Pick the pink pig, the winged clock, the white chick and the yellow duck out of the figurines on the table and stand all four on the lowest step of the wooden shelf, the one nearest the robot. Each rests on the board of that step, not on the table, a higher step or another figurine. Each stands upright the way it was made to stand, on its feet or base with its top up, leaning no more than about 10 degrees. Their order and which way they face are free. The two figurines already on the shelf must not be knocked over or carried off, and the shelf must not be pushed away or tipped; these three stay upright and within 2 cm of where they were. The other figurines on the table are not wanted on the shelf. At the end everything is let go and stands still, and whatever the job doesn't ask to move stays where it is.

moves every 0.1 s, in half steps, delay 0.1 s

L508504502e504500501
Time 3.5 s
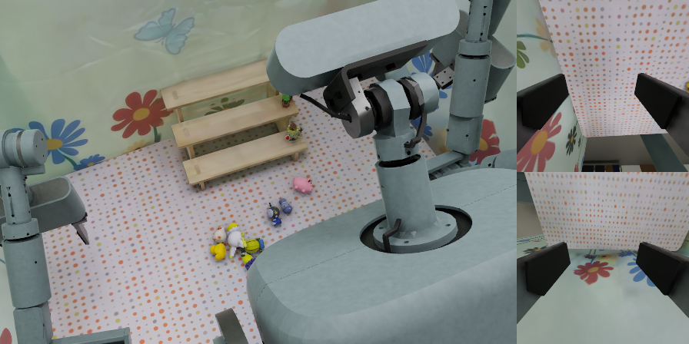C559 R599693404503600497459504591087e588685356 L406719340501600498594500534087e425696278

L530512510496500501500e516502509
L557526518491500504500e529504514
L586536526488500507500e545506518
L611542528489502511500e557506520
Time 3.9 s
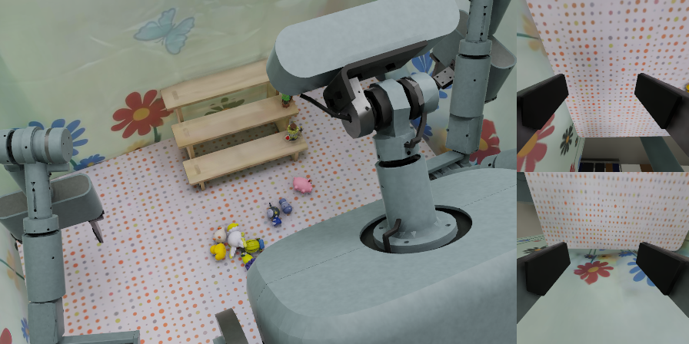C559 R599693404503600497459504591087e588685357 L414723343498600494594504535087e429696280

L629544529489504516500e567506520
L644540529493504519500e575504522
L654530527499504520500e581500522
L657520526504506522500e584496521
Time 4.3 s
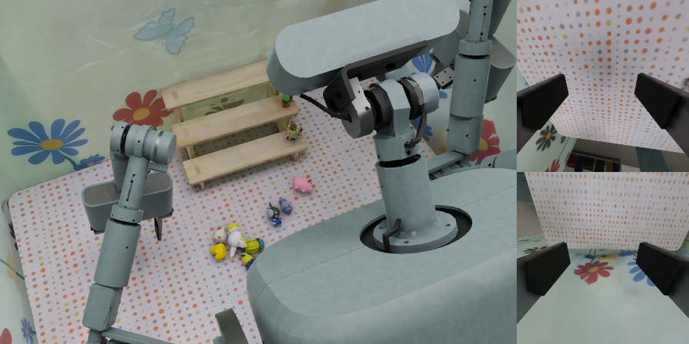C559 R599693404503600497459504591087e588685357 L442733349485598488593518533087e443697283

L657510524511508522500e584494519
L649498522515508521500e583490516
L640486519520508518500e577486515
L624478517521506514500e567486512
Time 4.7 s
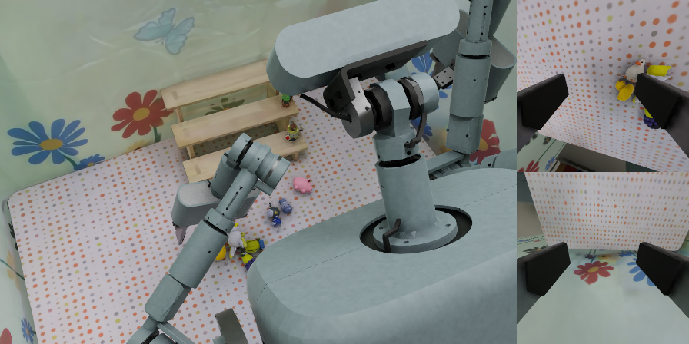C559 R599693404503600497459504591087e588685357 L475735354469595498590530531087e460696287

L602476513520504512500e557486511
L574478510516502509500e541488509
L544484506509502505500e523492506
L515490506e509496505
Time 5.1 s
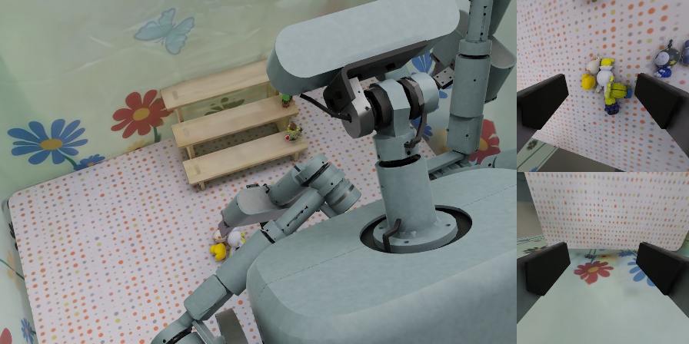C559 R599693404503600497459504591087e588685357 L494732356462592511588533533087e470694288

L501494504
L499494504
L499494502
L499494502
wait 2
L496510501500502500460
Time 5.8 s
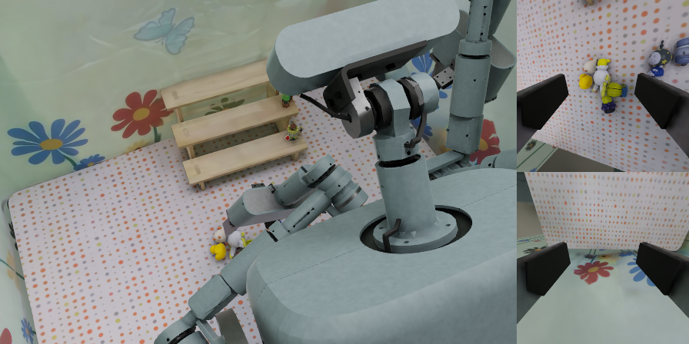C559 R599693404503600497459504591087e588685357 L496731356462592512589533533087e472694288

L492522500500502500460
L492518498499500502473
L492518500499502502491
L492522500e503510482
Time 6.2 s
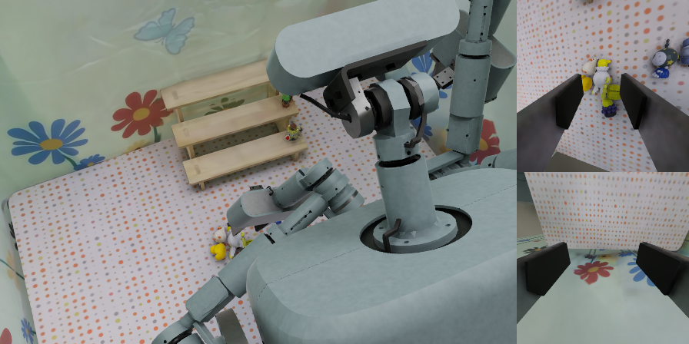C559 R599693404503600497459504591087e588685357 L495734357461591513589533533046e470695287

L492518498e507510481
L494518498
L493516502
L493512502
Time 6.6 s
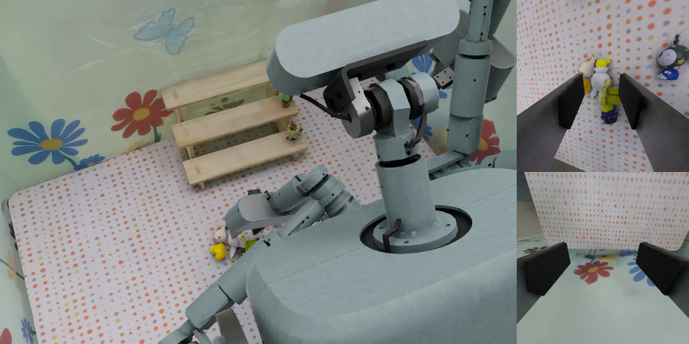C559 R599693404503600497459504591087e588685357 L494738357461591513589533532044e470696285

L494512500
L494514500
L494512500
L496510501e507504489
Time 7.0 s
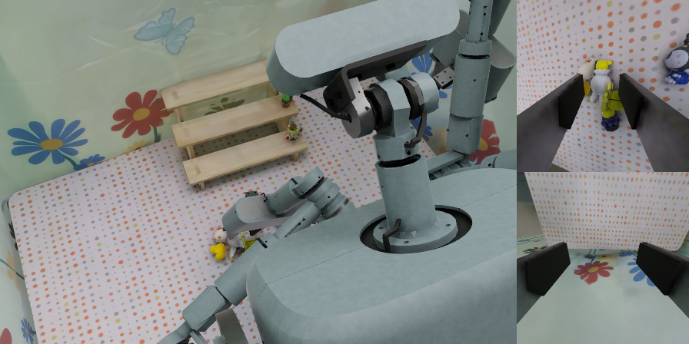C559 R599693404503600497459504591087e588685357 L492741357461591513589533532044e469697284

L496510501e509504488
L496510499
L496508501
L498506501
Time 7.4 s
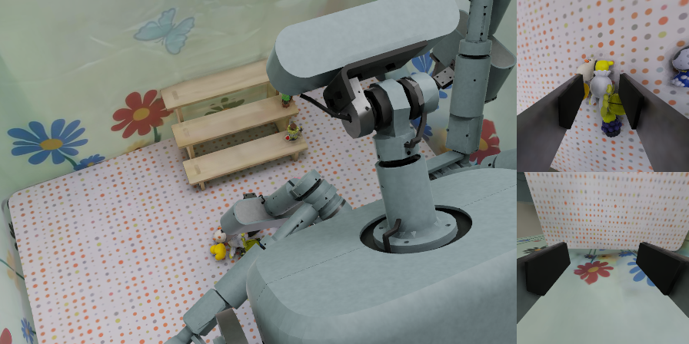C559 R599693404503600497459504591087e588685357 L491743357461591513589533532044e470698282

L498506499
L498506499
L498504501
L498504501
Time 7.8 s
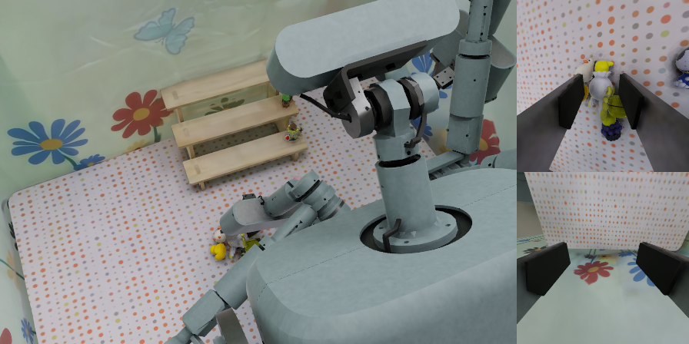C559 R599693404503600497459504591087e588685357 L491744358461591513589533532044e469698282

L498504499
L498504499
L498504501
L498504501
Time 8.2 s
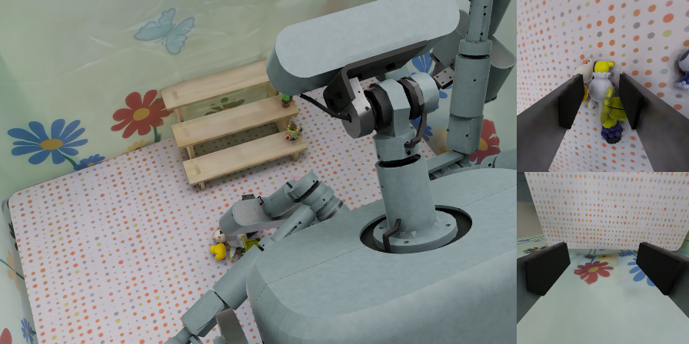C559 R599693404503600497459504591087e588685357 L490745358461591513589533532044e469698282

L498504499
L498504499
L498504501
L498504501
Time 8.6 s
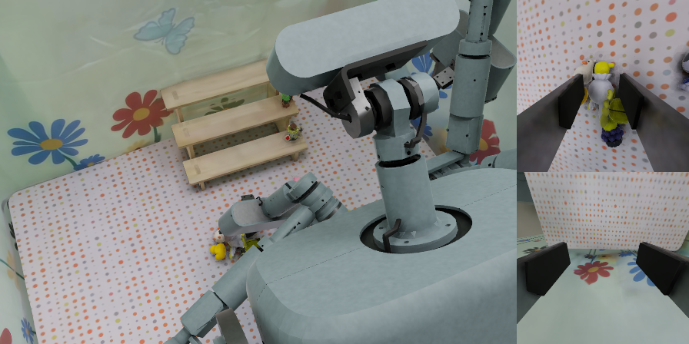C559 R599693404503600497459504591087e588685357 L490746358461591513589533532044e469698282

L498504499e506502491
L498504499e506502491
hold
hold
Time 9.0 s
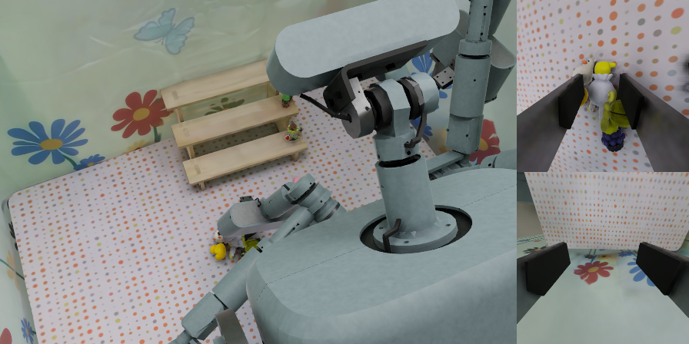C559 R599693404503600497459504591087e588685357 L489747358461591513589534532044e469698281

hold
hold
L500498500500500500484
L500500500500500500484
L500500500500500500493
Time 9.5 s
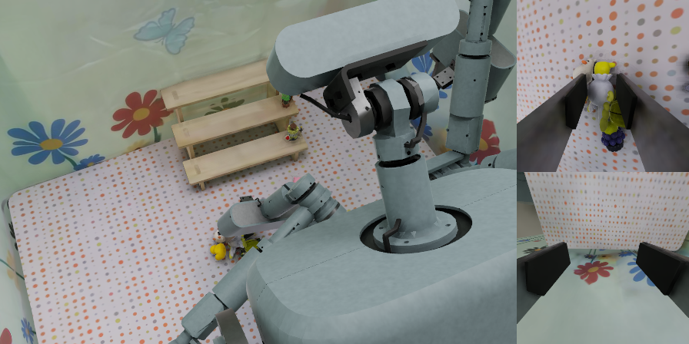C559 R599693404503600497459504591087e588685357 L489747358461591513589534532036e469698281

L498500499500500500493
L500500500500500500493
L500496500
L500492500
L502482501
L502474501
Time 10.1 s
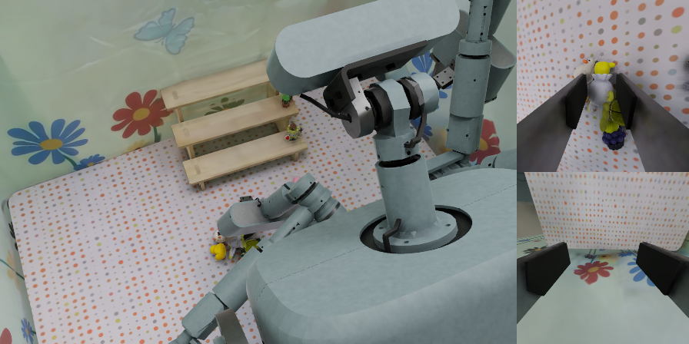C559 R599693404503600497459504591087e588685357 L489746357461591513589534532036e470698281

L502468507
L501464511
L501474511499508502490
L502486509501516504490
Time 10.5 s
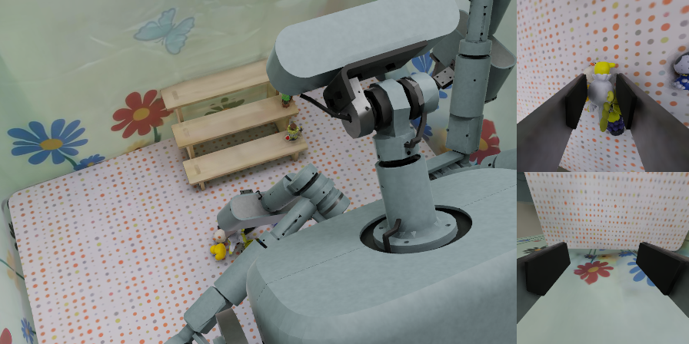C559 R599693404503600497459504591087e588685357 L490740358461591513589534531036e470697283

L500490506500524508490
L498490506499532512490
L500490508499534512490
L500492508499534512490e491508489
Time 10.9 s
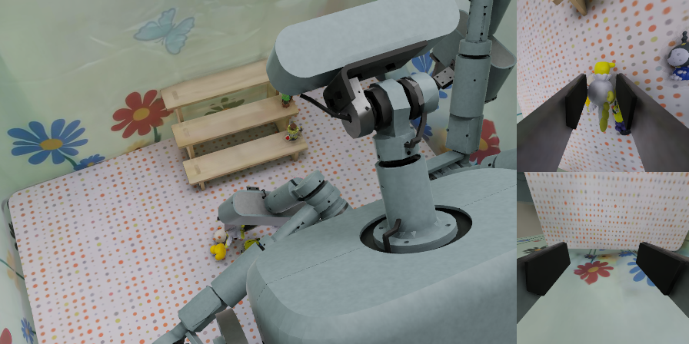C559 R599693404503600497459504591087e588685357 L490737360458588520591540512036e467697284

L499492510498534514490e498508483
L500494506496532514490
L499492510498532516490
L499492510498532516490e519512468
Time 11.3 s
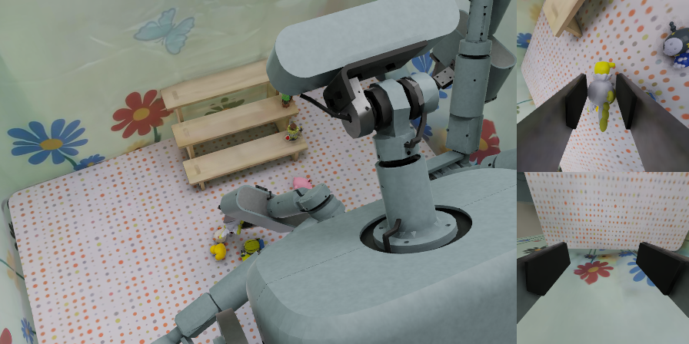C559 R599693404503600497459504591087e588685357 L489735363455584531585550488036e465698283

L502494507498530516490
L502496507496530515490
L500494508495530517490
L500494506497530518490e518512465
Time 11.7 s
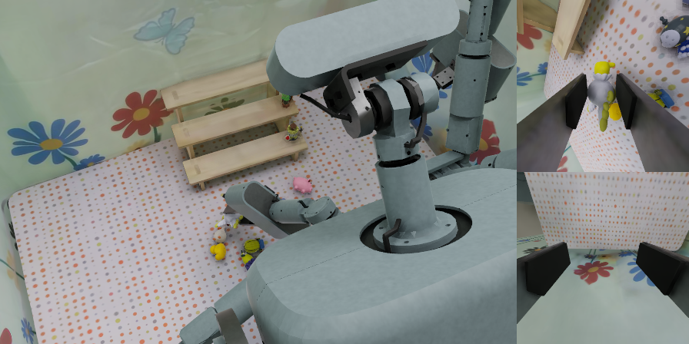C559 R599693404503600497459504591087e588685357 L490733365453579540573560466036e467700277

L502494507497530520490e518510465
L502496507494526521490
L500494508495526519490
L499492510495528519490e508510469
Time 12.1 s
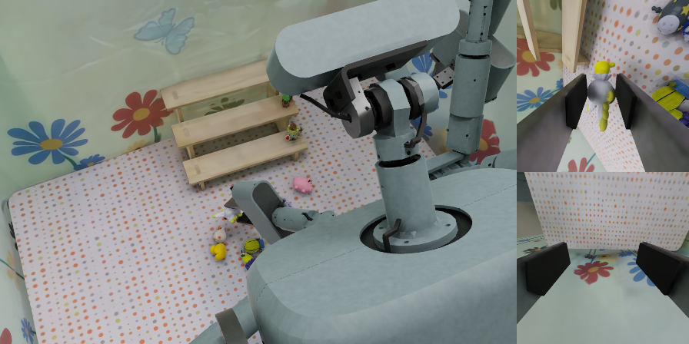C559 R599693404503600497459504591087e588685357 L490732367451573548553568450036e469702271

L500494508494528521490e509510465
L502496507496528522490
L502494507496528522490
L500492508494526523490e505506474
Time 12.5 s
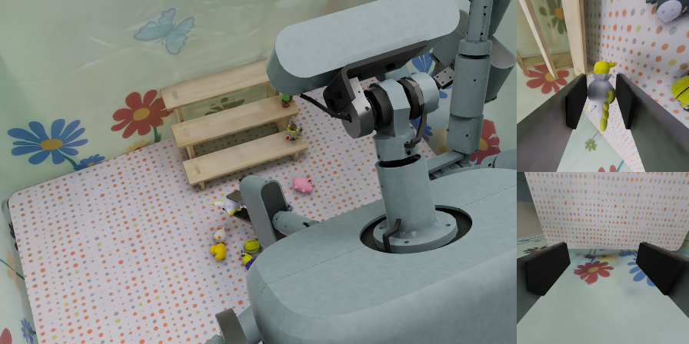C559 R599693404503600497459504591087e588685357 L490730370451566557528573438036e469704267

L500494508494524523490e509506474
L500496506494524523490
L500494508495526526490
L499492510495526526490e497506474
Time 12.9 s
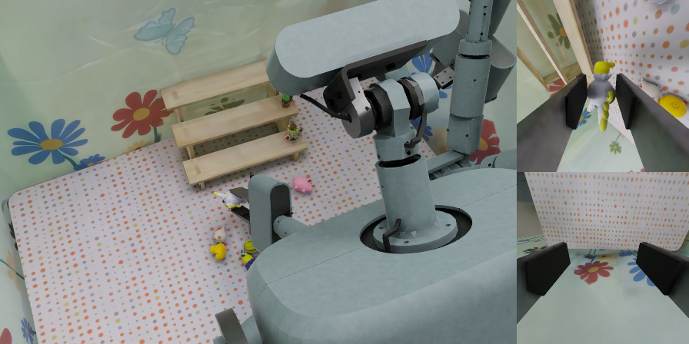C559 R599693404503600497459504591087e588685357 L491729371452560564501573432036e469705262

L499498504496512514490e505504481
hold
hold
hold
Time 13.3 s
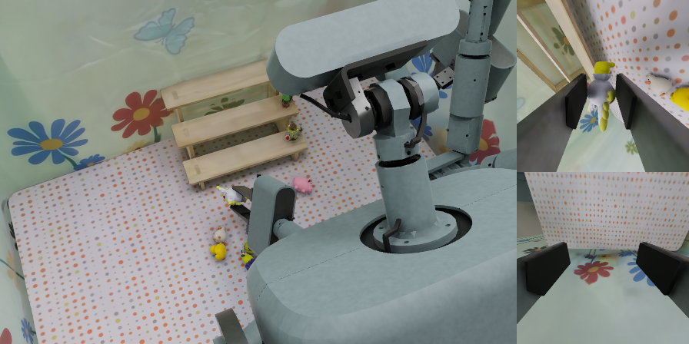C559 R599693404503600497459504591087e588685357 L491728372453557567488571430036e469706260

hold
L500498506501504502490e496500499
L498496522500512515490e493500504
L495496542498522529490e489500511
L496494561495532540490e486498515
L495494571495538550490e485498519
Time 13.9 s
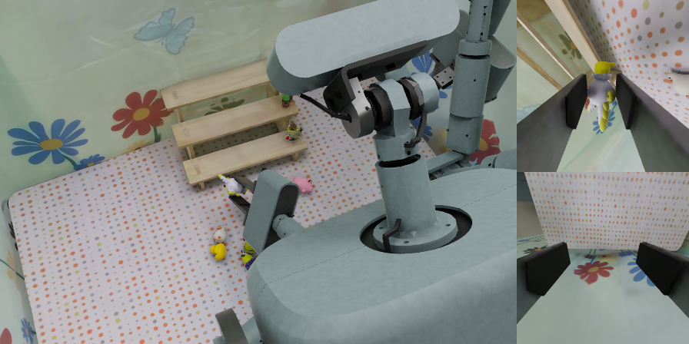C559 R599693404503600497459504591087e588685357 L491727379454551573468567433036e467706261

L498494576495540557490e480498519
L501498573492540560490e481496524
L504502568491538562490e481496524
L506506562492534558490e484496521
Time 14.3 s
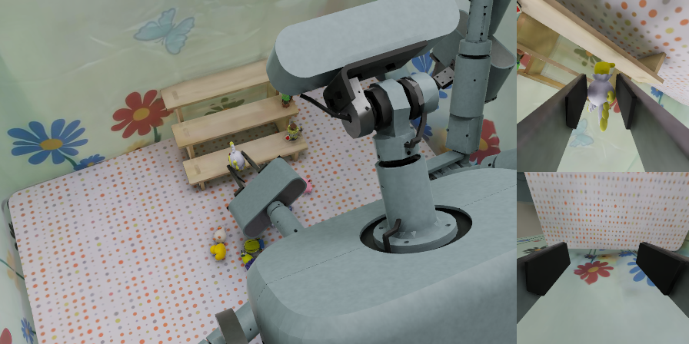C559 R599693404503600497459504591087e588685357 L492726395460535585424539448036e463705266

L505508549493528550490e487496517
L505508536494520538490e488496513
L502506521496512522490e494498509
L500502506498504508490e496500501
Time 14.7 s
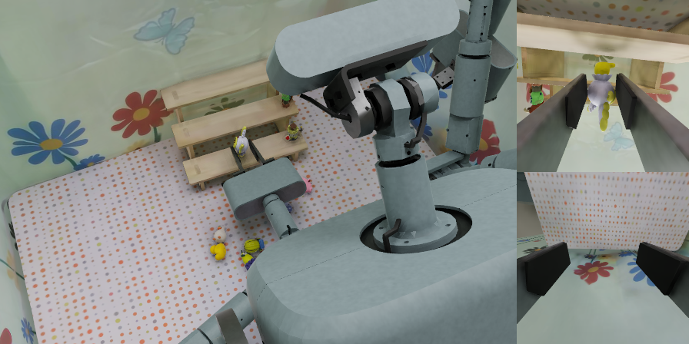C559 R599693404503600497459504591087e588685357 L493728405467527590407508463036e461704269

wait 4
L500502500
L500504500
L500504500498500499490e522504481
L500506500496500499490e529504477
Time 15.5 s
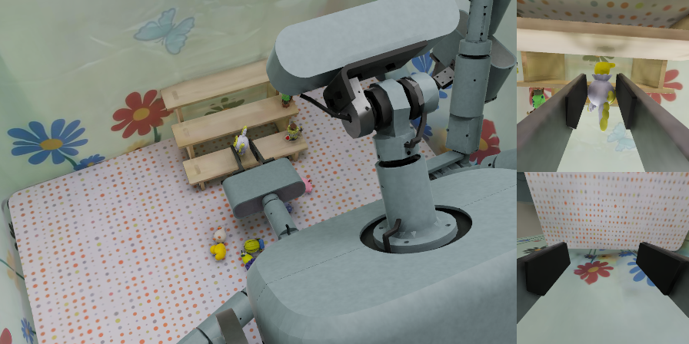C559 R599693404503600497459504591087e588685357 L493728406467526591407506464036e461704269

L499508498
L502506499496500499490
L501506498
L500504500498500499490
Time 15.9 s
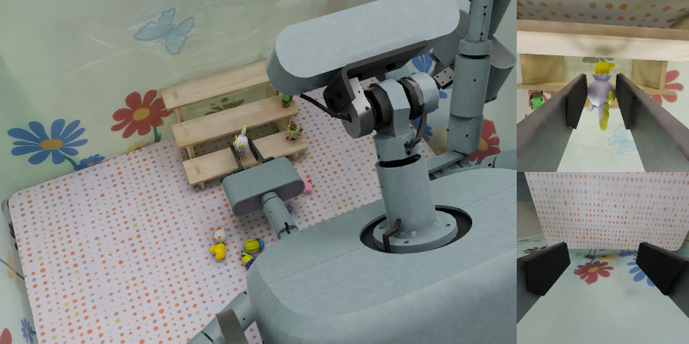C559 R599693404503600497459504591087e588685357 L493729406467528590407505464036e464705267

L500506500e517500490
L500506500496500499490e517500490
L501508498
hold
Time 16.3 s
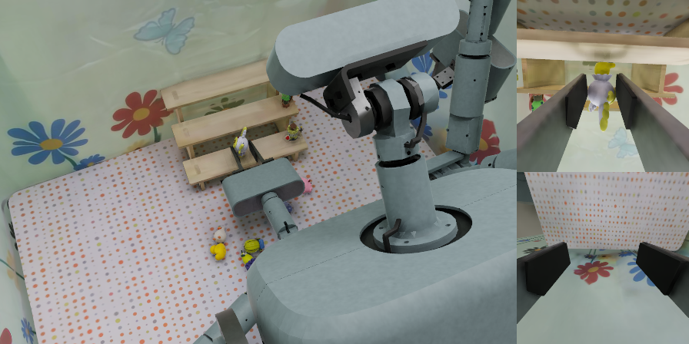C559 R599693404503600497459504591087e588685357 L493731406467531589407505464036e466705265

L500504500
L500504500
L500504500
L501506498
L501506498
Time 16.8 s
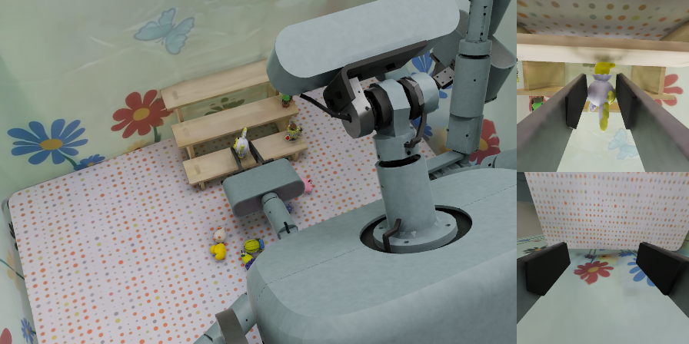C559 R599693404503600497459504591087e588685357 L493731406467531589407505464036e466705265

L500506500
L502504501
L502504501
L500506500
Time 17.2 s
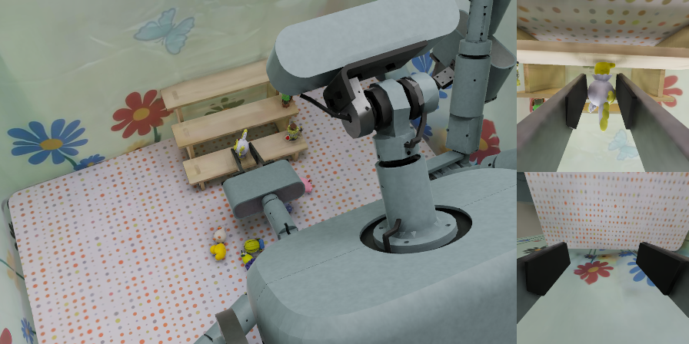C559 R599693404503600497459504591087e588685357 L493732405467531589407504464036e466705265

L500504500
L500500500
hold
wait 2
L500500500500500500514
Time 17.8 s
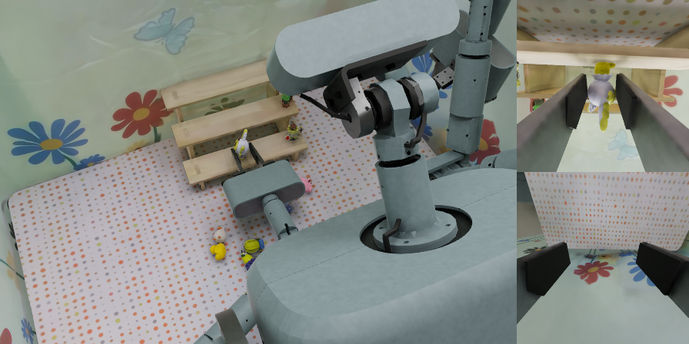C559 R599693404503600497459504591087e588685357 L493732406467531589407504464036e466705266

L500500500500500500513
hold
hold
hold
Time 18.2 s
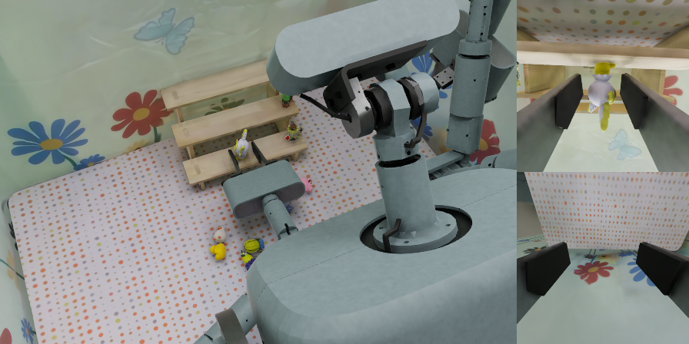C559 R599693404503600497459504591087e588685357 L493733405467531589407505464048e466705265

hold
L501496498
L502492494
L506484487
L507478481
L509474474
L513470466
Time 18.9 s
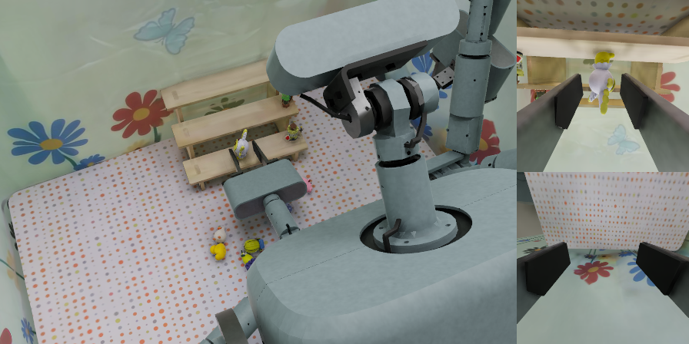C559 R599693404503600497459504591087e588685357 L494728403467531589407505464048e468705263

L510480478492498500500
L505494489485494500500
L504496493478490498500e558484509
L504496493469486498500
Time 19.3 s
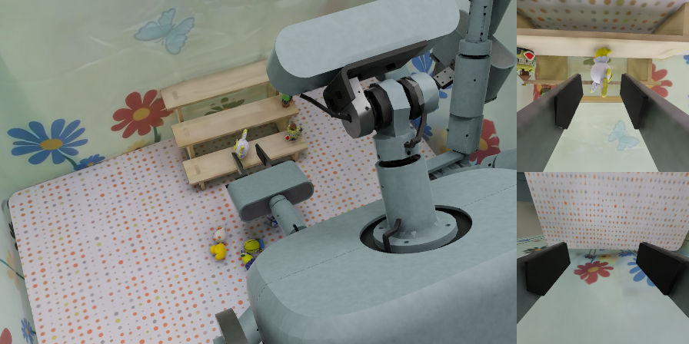C559 R599693404503600497459504591087e588685357 L496725398464538585408501461048e472705262

L506492493468488497500
L505492495468492497500e491476585
L506488500469494498500
L503484503469494498500
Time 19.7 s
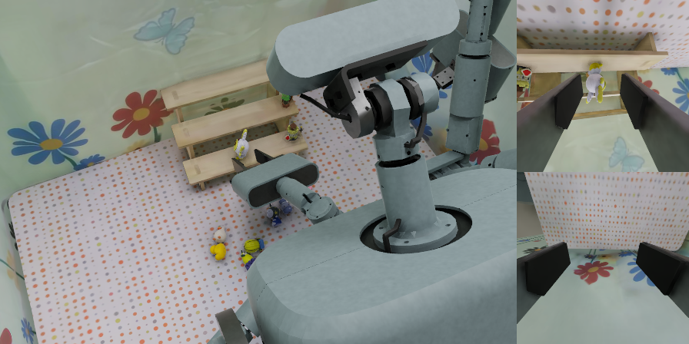C559 R599693404503600497459504591087e588685357 L496726395458559568412491453048e478699273

L504488501468498495500
L503484503468502495500
L502486499468502495500
L500484500469502494500
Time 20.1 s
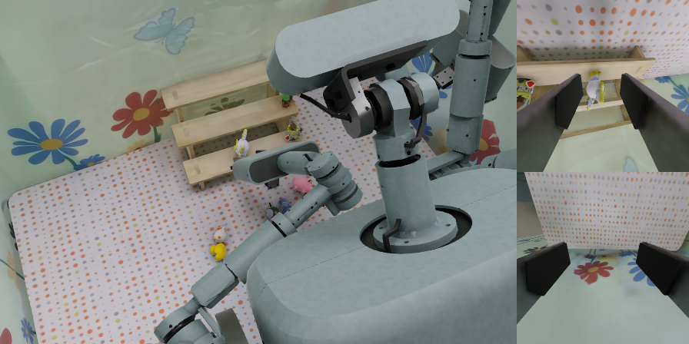C559 R599693404503600497459504591087e588685357 L497725394460577549412482456048e471690294

L500488500469506492500
L500486500469508492500
L501490498469508492500
L499490498475512487500
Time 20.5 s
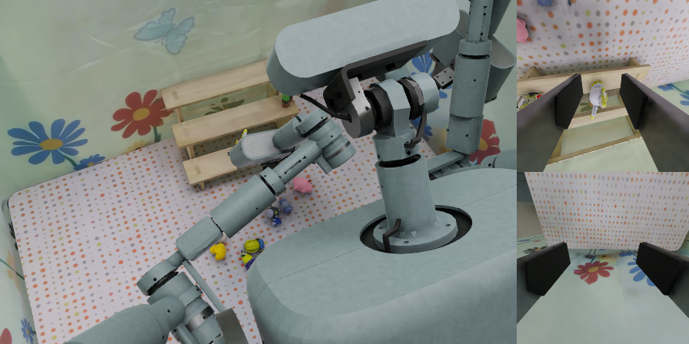C559 R599693404503600497459504591087e588685357 L498724392467590530409478466048e465680308

L499492498488508492500
hold
hold
hold
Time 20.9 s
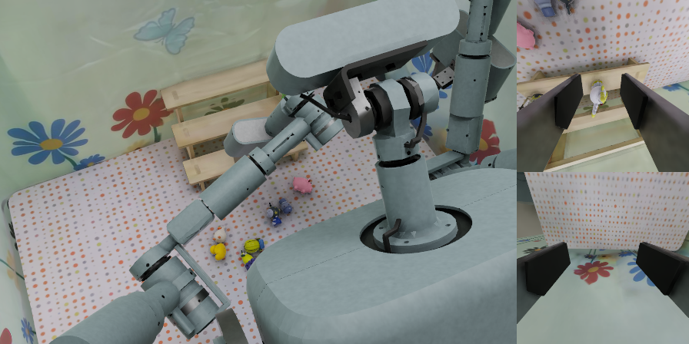C559 R599693404503600497459504591087e588685357 L497722393472593524406479471048e463676312

hold
L494510492496502499500e494502498
L479532469483508495500e477510494
L464554442468516489500e457516490
L453562423457522484500e440520486
L449558412456526480500e432520482
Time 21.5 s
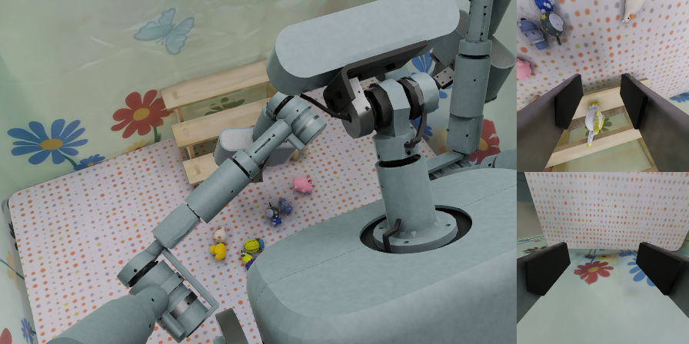C559 R599693404503600497459504591087e588685357 L492730383479597509403481484048e457678310

L451546412459528474500e430520477
L456530420463526475500e435516478
L467516437475520479500e449510482
L481508464487512486500e466508487
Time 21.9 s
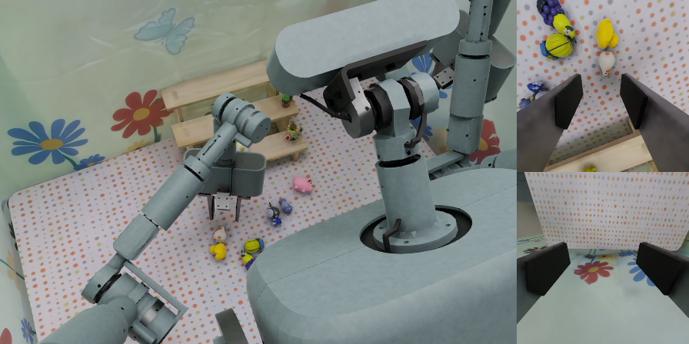C559 R599693404503600497459504591087e588685357 L483739365496598482400497509048e444682306

L491504487495502496500e486502496
hold
hold
hold
